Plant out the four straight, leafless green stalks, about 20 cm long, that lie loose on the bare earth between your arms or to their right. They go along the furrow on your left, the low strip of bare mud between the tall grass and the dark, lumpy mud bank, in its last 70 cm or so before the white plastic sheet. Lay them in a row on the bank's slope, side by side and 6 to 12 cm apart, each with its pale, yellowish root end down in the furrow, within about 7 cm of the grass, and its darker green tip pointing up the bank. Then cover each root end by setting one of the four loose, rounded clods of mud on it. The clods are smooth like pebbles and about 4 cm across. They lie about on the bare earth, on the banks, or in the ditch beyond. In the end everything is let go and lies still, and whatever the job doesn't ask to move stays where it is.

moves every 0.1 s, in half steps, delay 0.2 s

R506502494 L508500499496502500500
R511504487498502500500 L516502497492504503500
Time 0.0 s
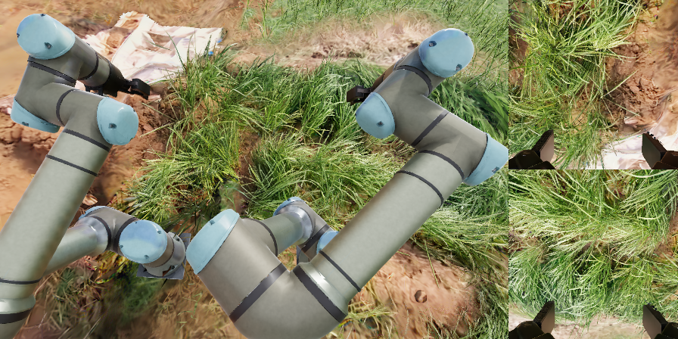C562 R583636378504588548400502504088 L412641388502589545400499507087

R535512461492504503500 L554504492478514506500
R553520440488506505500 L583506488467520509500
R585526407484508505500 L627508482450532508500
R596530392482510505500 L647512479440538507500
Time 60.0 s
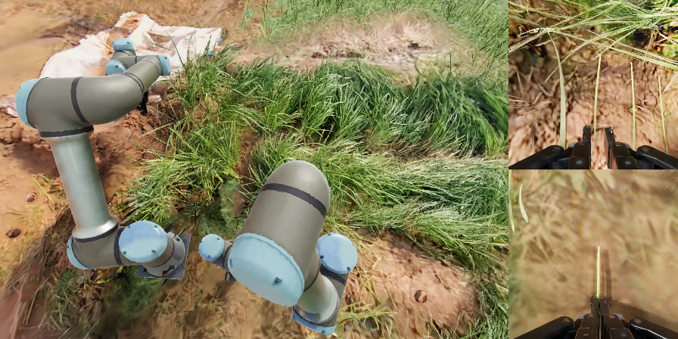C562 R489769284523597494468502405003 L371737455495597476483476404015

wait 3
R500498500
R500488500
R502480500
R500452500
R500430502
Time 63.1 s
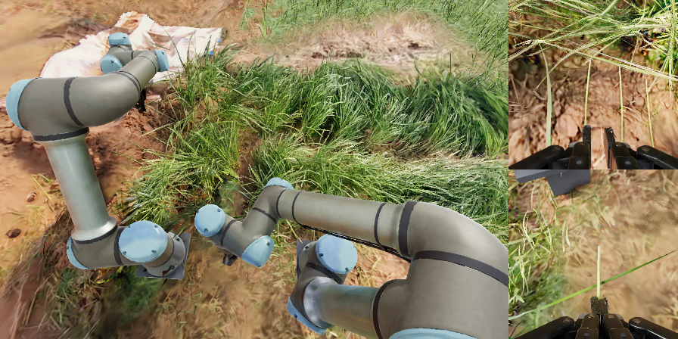C562 R491723293516598493461500408002 L374725449498597474477475406015

R500346556493548539498 L533352433491546465500
R501358568489550539498 L547362436493548460500
R500372580487550537498 L563374439495546460500
R500404608483548537498 L596398448497546460500
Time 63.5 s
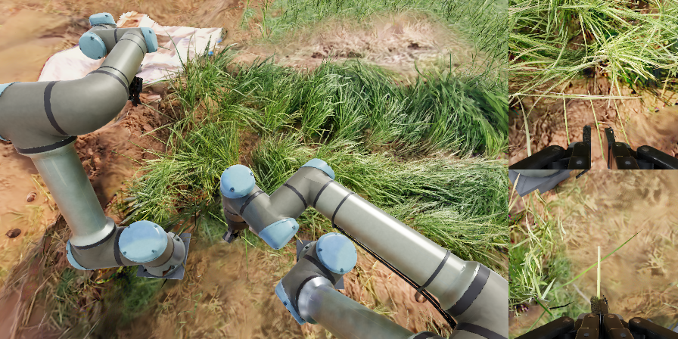C562 R491695304490599488438484423002 L380699437510594468447478418015

R502426628481548538498 L619412457499546460500
R504452650477546536498 L642430463501546458500
R502458656475546536498 L648434464503544458500
R503464662471544536498 L654438464503542456508
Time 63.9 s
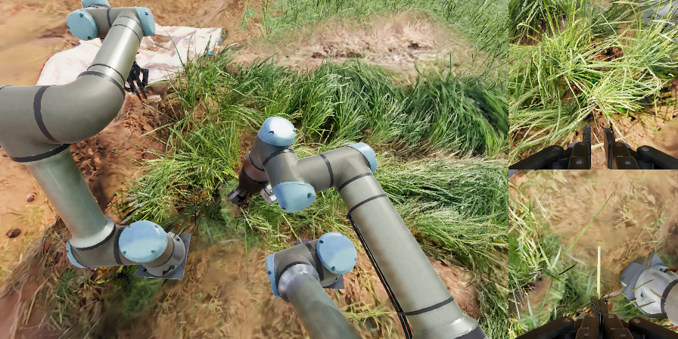C562 R491680325463592484425461447002 L400682428523589461422493437015

R503464662467542537498 L654438462505542456508
R502466660463540535498 L651444460507542455507
R503464662462538533498 L653448460508542453500
R504466650466532529498 L655460456508540453500
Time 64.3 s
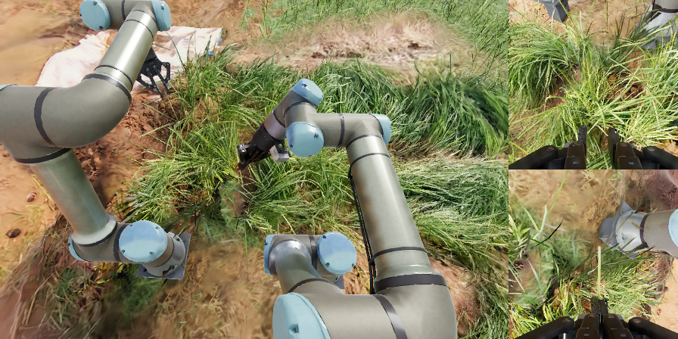C562 R491674354439577480426436477002 L427671421536582456410518460023

R505470640470524524498 L657468454510538453500
R502480600479516516498 L659478450512536453500
R501486570487510509498 L659482450514534451500
R500494530494504502498 L655484450513530455500
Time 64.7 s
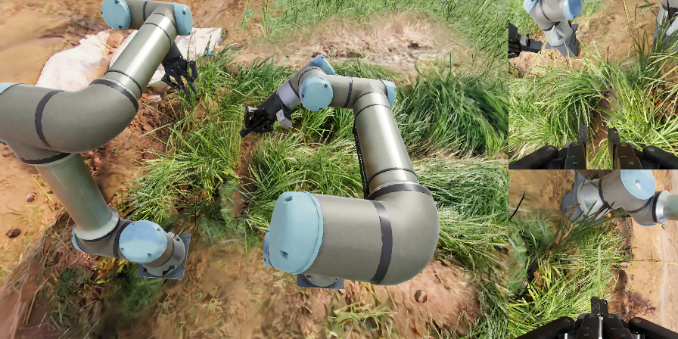C562 R492668380425562478436423503002 L455665413547573450413546484023

R501496514 L647484451513526461500
L615488463508518473500
L588492471507512481500
L547496486501504492500
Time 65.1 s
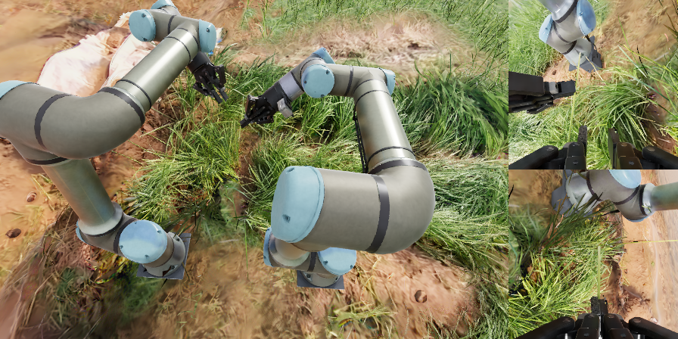C562 R492667384424561478437423505002 L482662404556564447426567503023

L523498492
L504498500
hold
hold
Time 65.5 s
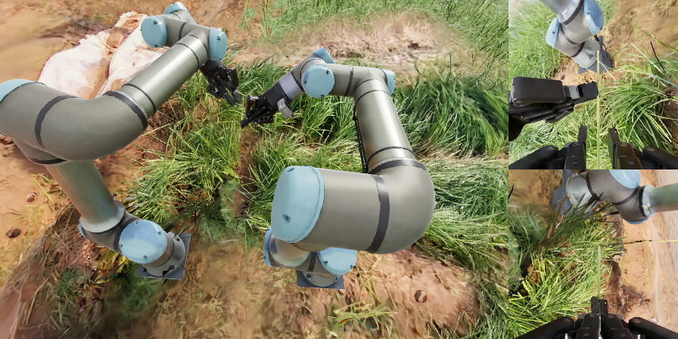C562 R492667384424561478437423506002 L488662402557562446428570504023

hold
L504502500
L506506498
L513518487
L520526478
L526532472
L526532474
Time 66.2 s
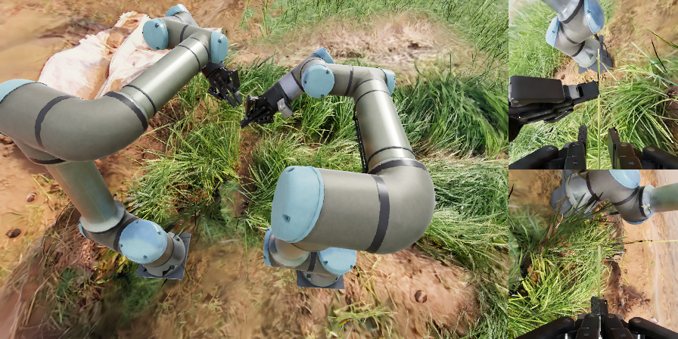C562 R492667383424561478437423506002 L490664400557562446428570504023

L519524481
L513516487
L506506496
hold
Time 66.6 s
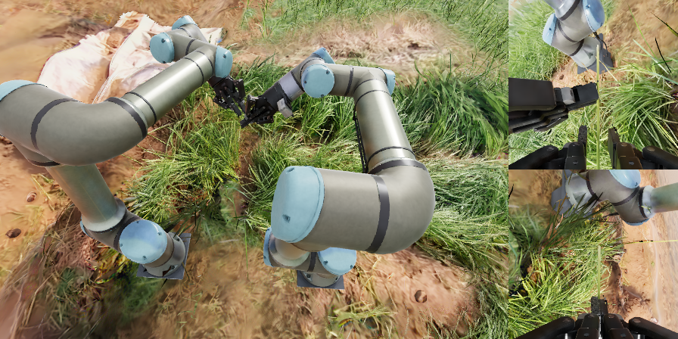C562 R492667383424561478437423506002 L493669396557562446428570504023

L500500500500498500476
L500500500500498500476
L500500500500500500478
L500500500502500500493
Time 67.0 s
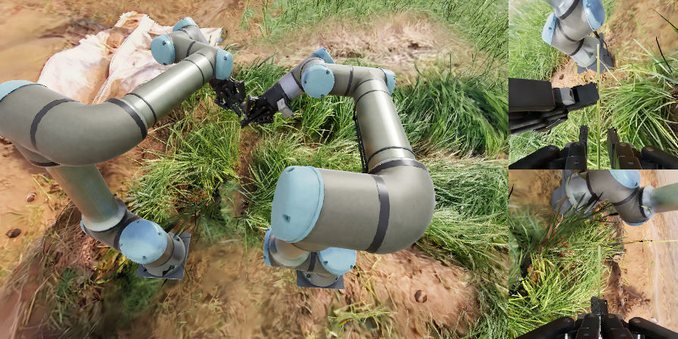C562 R492667383424561478437423506002 L494669396557562446428570504007

L500500500500500500495
L500500500500500500495
L500500500500500500495
hold
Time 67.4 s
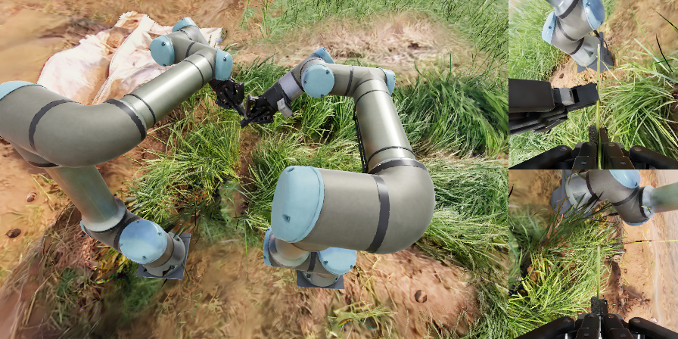C562 R492667383424561478437423506002 L494669396557562446428570504004

hold
hold
hold
R500500500500500500522
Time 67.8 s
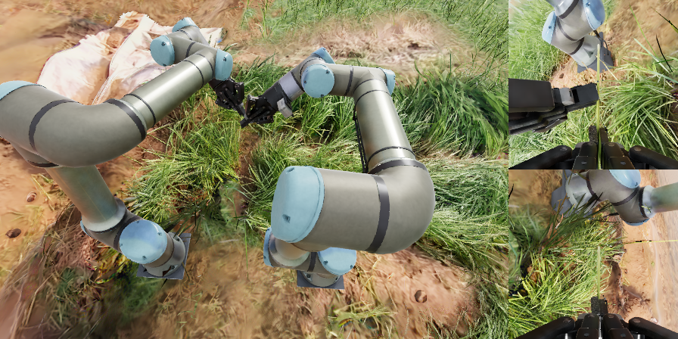C562 R492667384424561478437423506002 L494669396557562447428570504004

R500500500500500500522
R504498502500500500522
R508496501500500500512
R525482508 L498498502
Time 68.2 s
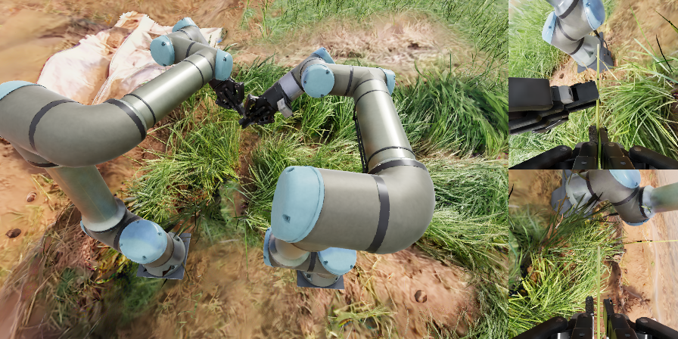C562 R492667383424561478437423506024 L494669396557562447428570504004

R539470513 L496496504
R569456515 L481484516
R589454511 L468478525
R620468501 L431474541498498504496
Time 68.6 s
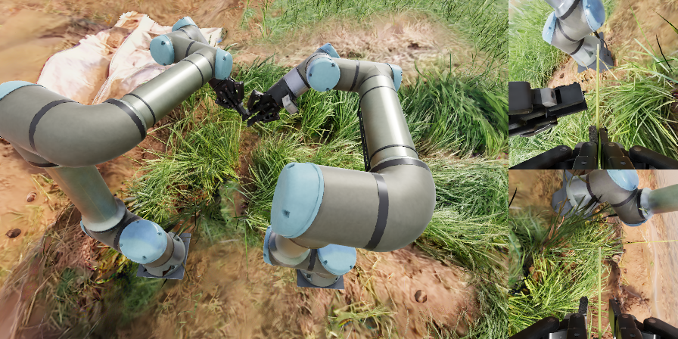C562 R498663385424561478437423506024 L493668397557562447429570504004

R634486490502500498500 L406478549497496508496
R652508474502500494500 L370490556493490519496
R658514468503500488500 L356502555490484527496
R662520461503500486500 L344512554487474539496
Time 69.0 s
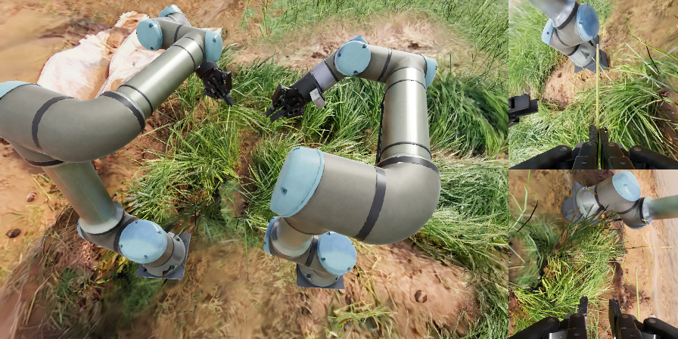C562 R521659384424562478436423506024 L478663405556564447425567501004

R662522461503502484500 L342514554487470543496
R661522459501502484500 L342520552488466547496
R661524459501502482500 L342526552487466545496
R659526454501500482500 L343538548489464545496
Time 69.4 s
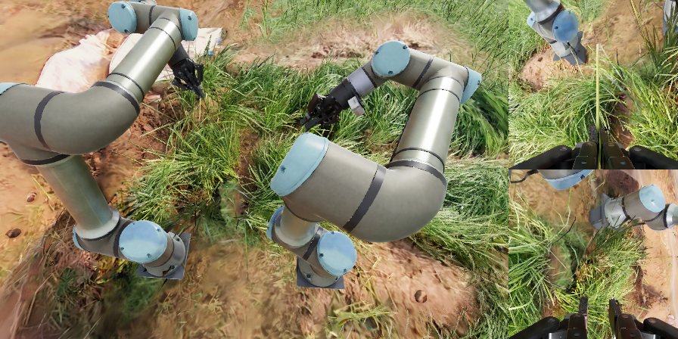C562 R546662378430568479430429505024 L453665413549572450414549486004

R657528450503500482500 L345548544489464545496
R650532436503500482500 L347558540493462545496
R645538427503502482500 L347560540493460543496
R640542415503502482500 L344564538495458542496
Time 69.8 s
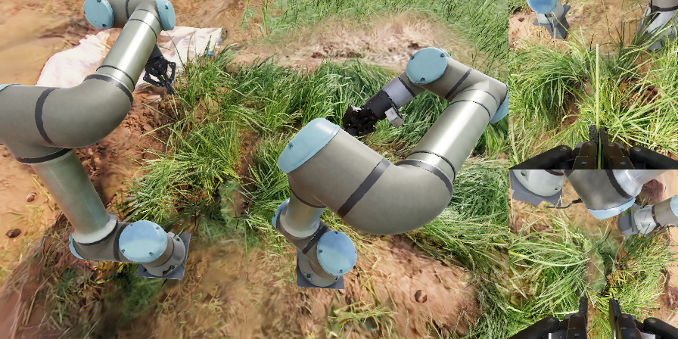C562 R575667369438575480422437505024 L425672422538581455409522464004

R638542413503502482500 L346564536495458540496
R636542411503500482500 L359570541497458542496
R636542413501500482500 L369576546499458540496
R636542413501502484500 L404598560501458540496
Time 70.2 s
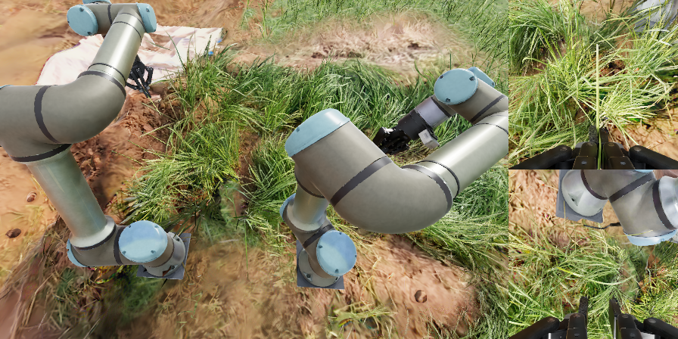C562 R603676352447583482415447505024 L395684429525589462422495438004

R636544411501502484500 L429612568503456538496
R625550404503502484500 L464632579505456538496
R616554397503500482500 L476640582505454538496
R595564386503502482500 L487646585507456536496
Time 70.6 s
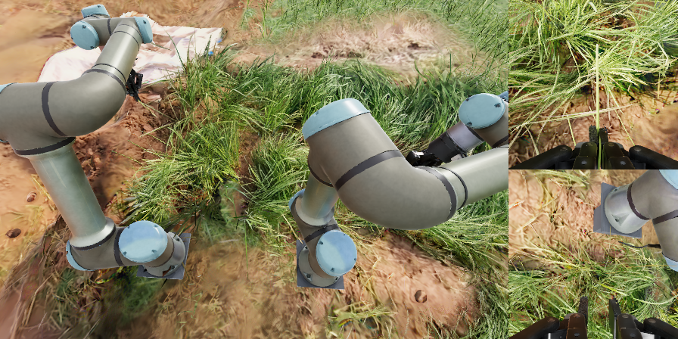C562 R627683337456588483410457505024 L380703441512594469444480419004

R583570377501502482500 L487646585507456534496
R568578370501502484540 L490632577508466525496
R566578369503500484540 L491618569506472522496
R564578369503500484540 L494578547505484512496
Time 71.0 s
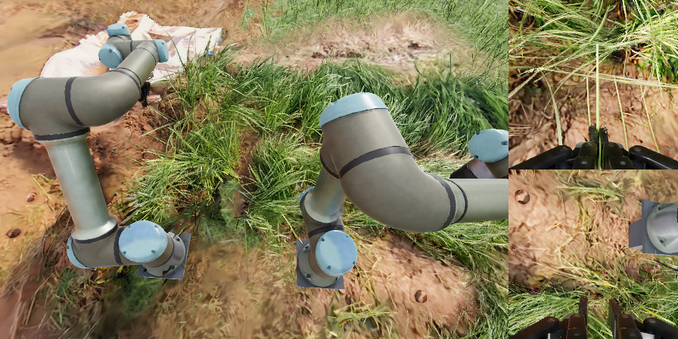C562 R643696315466593484406467506024 L378728457499597474473475407004

R564580367503502482529 L494554533500490506496
R560584369501502482517 L497524512
R556588371503502482505 L498514506
R547602386503502484500 L500504498
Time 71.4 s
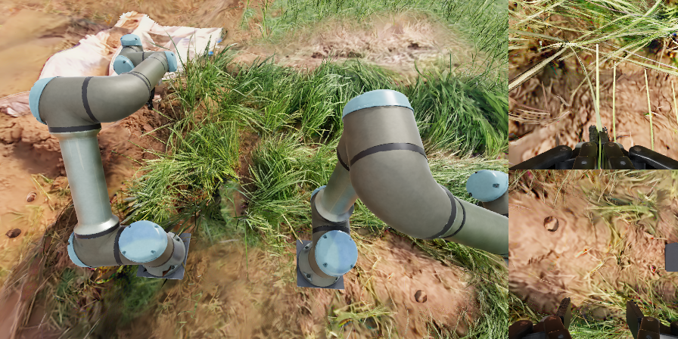C562 R655710292477596486403477506065 L377739464496597476481476405004

R538614397503502484500
R526632416503502486500
R518640422503500486500
R511632437501500490500
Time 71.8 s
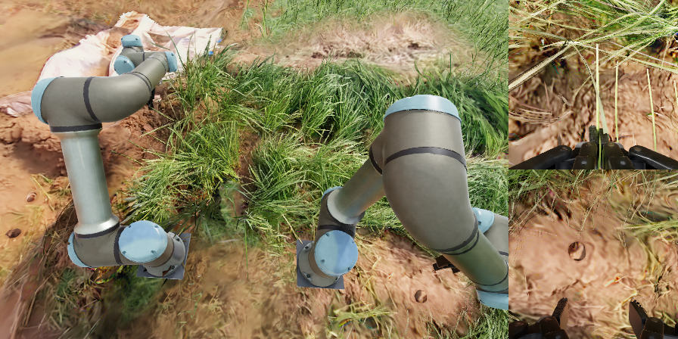C562 R662730272487598488401487506064 L377739464496597476481476405004

R508614445501500492500
R505574465
R502548476
R501518492
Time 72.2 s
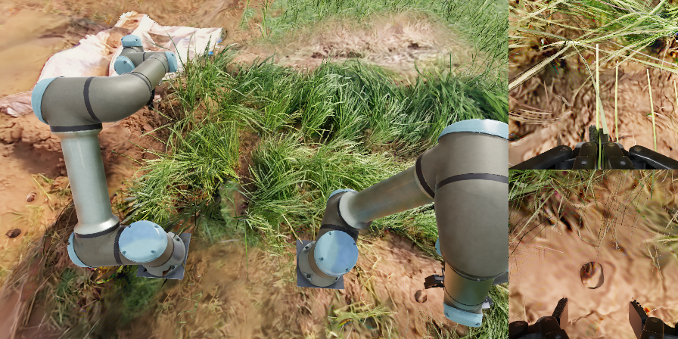C562 R664751262492599489400493507064 L377739464496597476481476405004

R500508494
hold
hold
R500504498 L500506500
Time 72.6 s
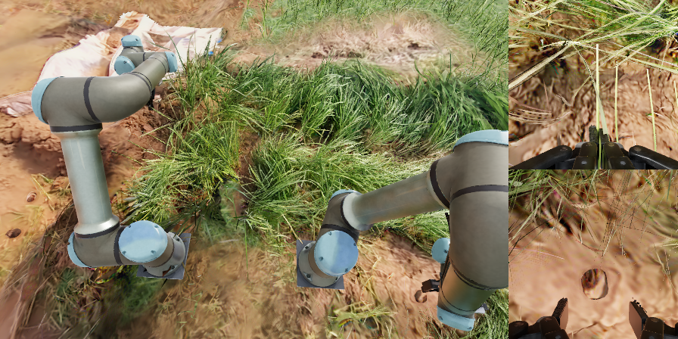C562 R664753261492599489400493507064 L377740463496597476481475405004

R500508496 L500512500
R499524490500500502500 L504536500
R497538484502502504500 L506554500500502498496
R496550480 L510580497500502496496
R498552480502500502500 L512588497500502494496
R499544486 L510584497
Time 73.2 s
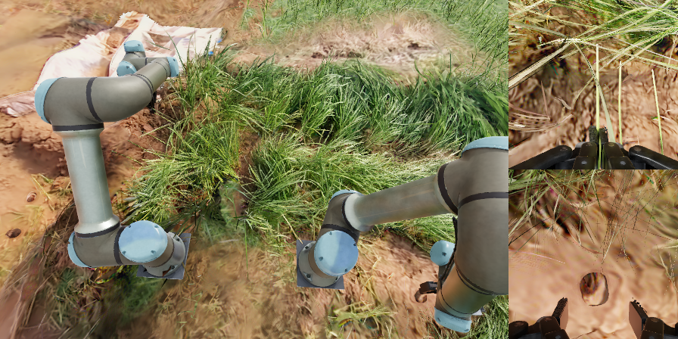C562 R663759259490599490401491507064 L378748463497597475480475405004

R499536490502500502500 L506570500500502496496
R500522494 L502550500
R500518496 L502536500
R500512498 L500522500
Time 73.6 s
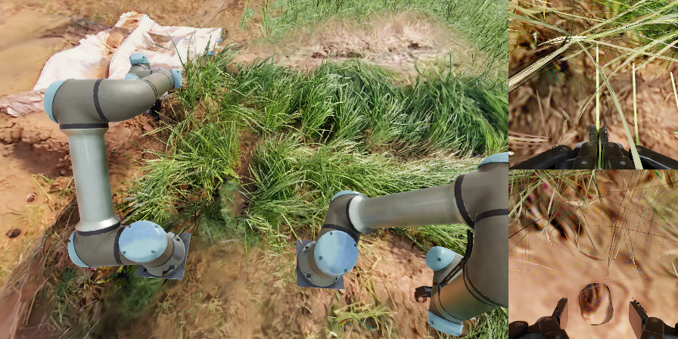C562 R663766257489599491401490507064 L379762463499597475479476405004

R500510500 L500516502
R500508500 L500512502
R500508500 L500510502
R500506498 L500504502
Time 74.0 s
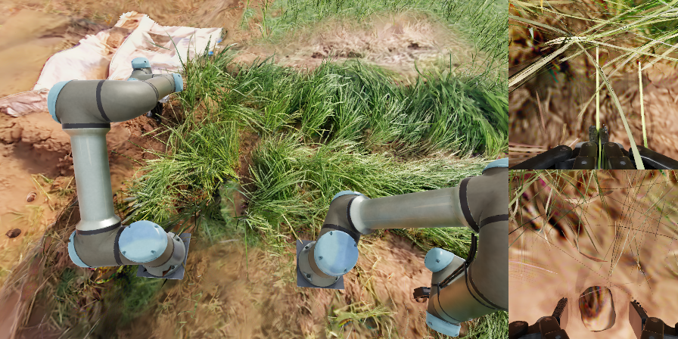C562 R663768257490599491401490507064 L379765463499597475479475405004

R500506498 L500502502
R500504498500500500460 L500500502500500500514
R500504500500500500460 L500502502500500500512
R500500500500500500460 L500500502500500500512
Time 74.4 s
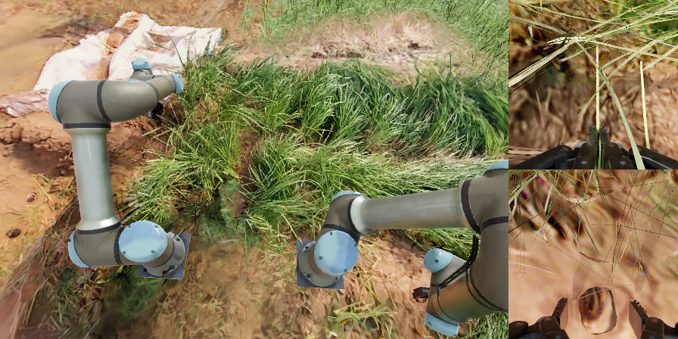C562 R663769257490599491401490507064 L379766463499597475479475405004

R500500500500500500460
R500500500500500500464
R500500500500500500466
R500500500500500500466
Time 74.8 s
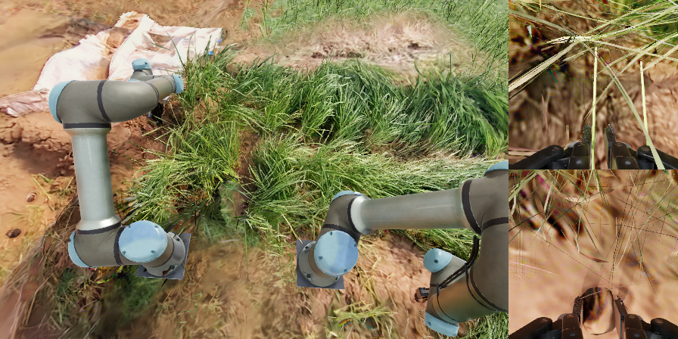C562 R663769257490599491401490507034 L379766462499597475479475405016

R500500500500500500466
hold
R500498500 L500496502
R500496500 L500494502
R500480500 L500478506
R502466502 L501464510
R504434506 L498434520
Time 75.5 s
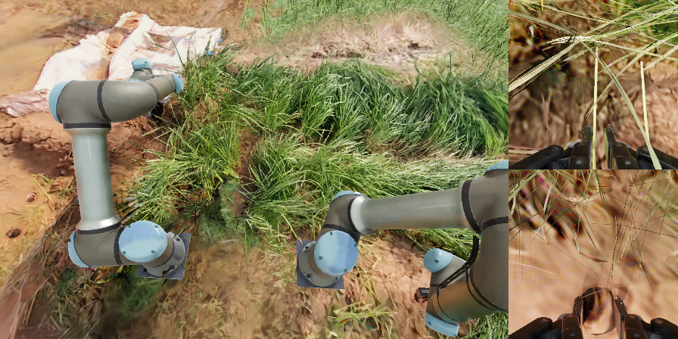C562 R663769257489599491401490507034 L379765463499597475479475405016

R505412510 L496416526
R506388520 L495396535
R502382530 L493390535
R501398534 L493400533
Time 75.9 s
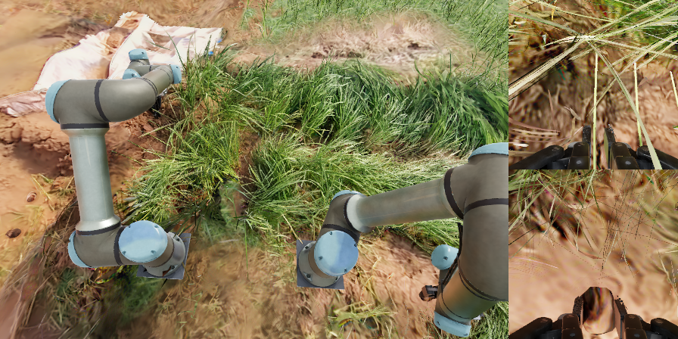C562 R663755259489599491401490507034 L379752467499597475479475405016

R498420532 L492414527
R500458520 L495446518
R501476512 L495466510
R504494502 L498488504
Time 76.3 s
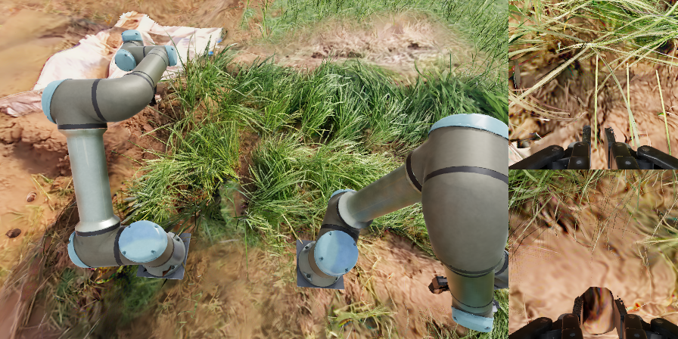C562 R663740264489599491401490507034 L378738472499597475479475405016

R504496502 L498494502
hold
hold
hold
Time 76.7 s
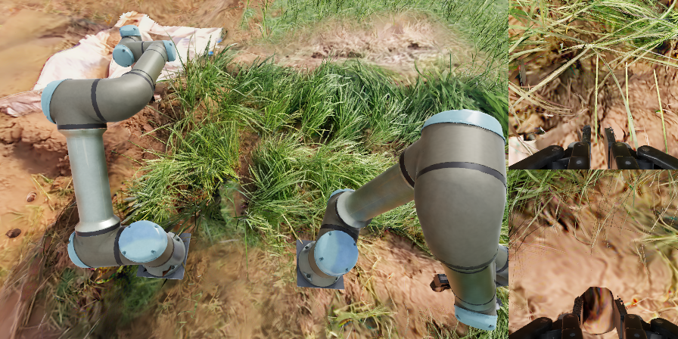C562 R663739265489599491401490507034 L378735473499597475479475405016

hold
R498494506 L495496492
R495490512 L491494487
R483468539 L475480456502502498500
R473452562 L459468433502504494500
R461424595500496500490 L440456396503510490500
R454414610502492500490 L431452383505514486500
R449404622502488498490 L421454366507516483500
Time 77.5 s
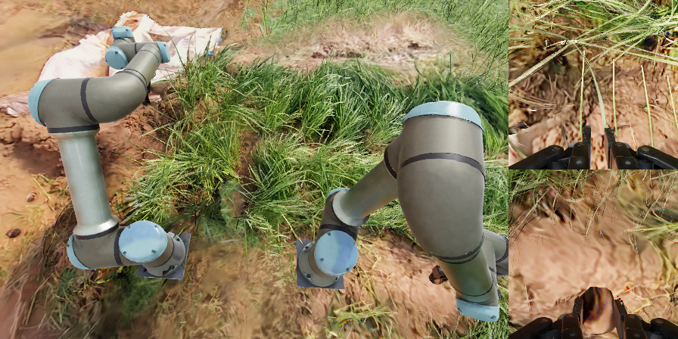C562 R660732273490599491401490507034 L372731464501597475477476406016

R447404624502486498490 L419456364507516483500
R449400624502482498490 L419462362507516483540
R449400624502482498490 L419464362507516483540
R449400624502480498490 L417464360509516483540
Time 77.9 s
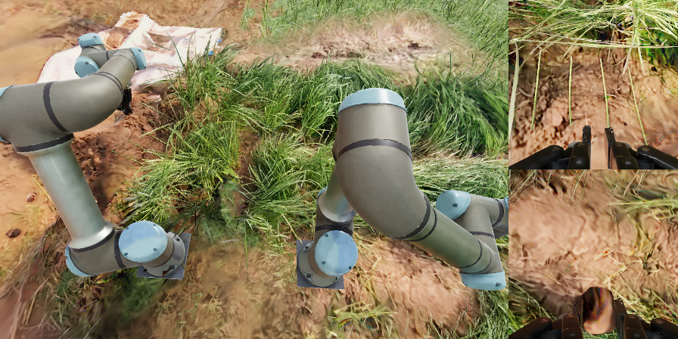C562 R651716294491599491400491499034 L359723441508597478466482408016

R449402624502482498490 L419464362509516483534
R445404623502480498490 L419464362509516485522
R441408621502482498490 L419464362507516485511
R422420612502480498490 L428468375507514487500
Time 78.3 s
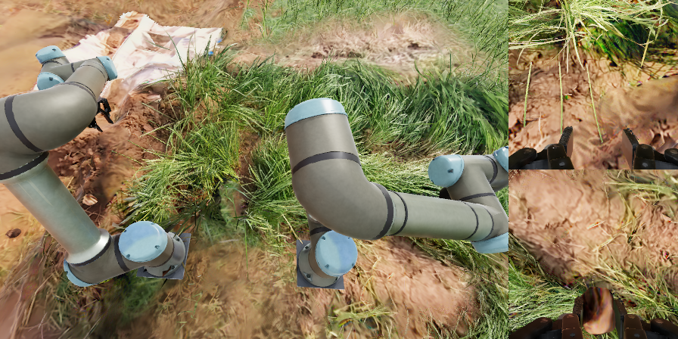C562 R641696319493599492401492486034 L342716413517597482454492412064

R408430605502480498490 L437472391505510488500
R385444595502480498490 L460482427503506492500
R375450592502482498490 L474488452
R364456587502482498490 L493496483
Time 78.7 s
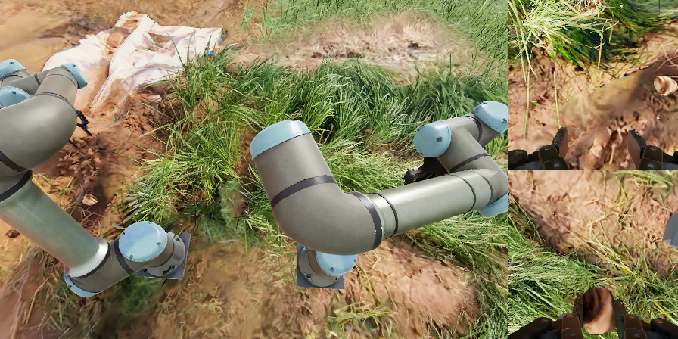C562 R625683339496600492404494474034 L330711393523596484447499415063

R364456587502482498490 L497498492
R364458587500480498490
R364458587500480498490
R366462577500480498490
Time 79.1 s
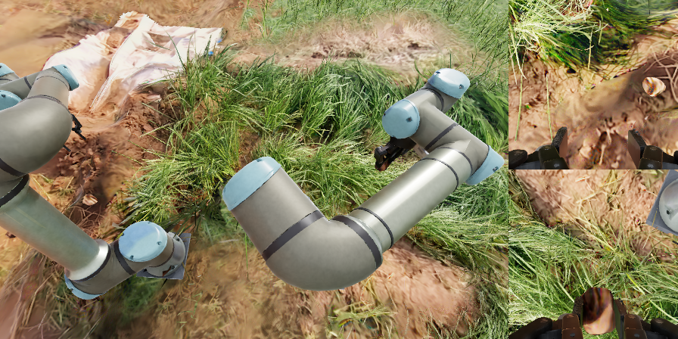C562 R601675355498600493407495463034 L329710391523596484447499415063

R367466565502482498490
R367480522502482498490
R369492488500480498490
R371510438500480498490
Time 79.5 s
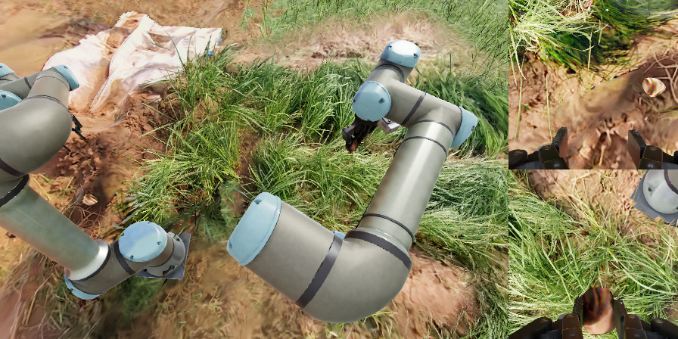C562 R577669367500600493412497452034 L329710390523596484447499415063

R371520418500480498490
R372526398500482498490
R372526398500482498490
R371528394500482498490
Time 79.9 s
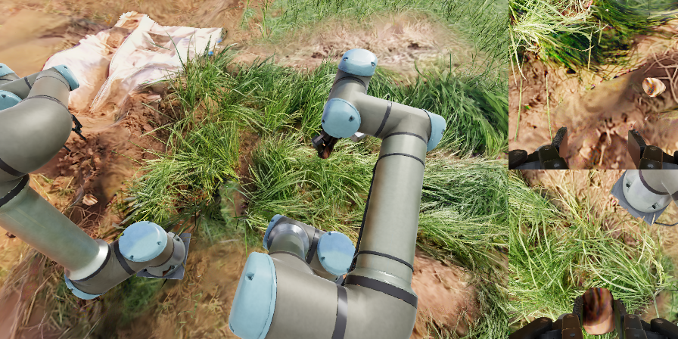C562 R553671354502600493419498441034 L329710390523596484447499415063

R372528396500480498490
R374528395500480498490
R372528396498480498490
R374528395500482498490
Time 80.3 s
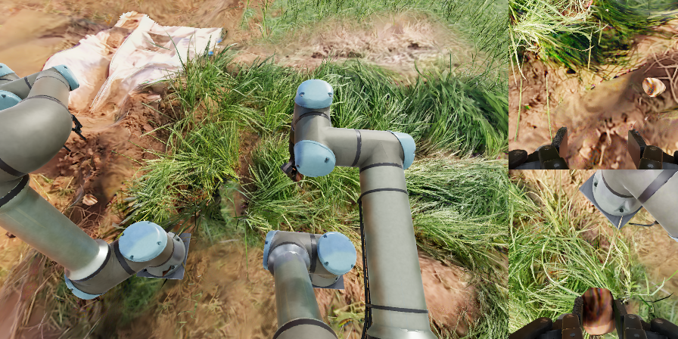C562 R530676336504600494427499432034 L329710390523596484447499415063

R372526398500480498490
R376530397500480498490
R376532397498480498490
R396552406498482498490
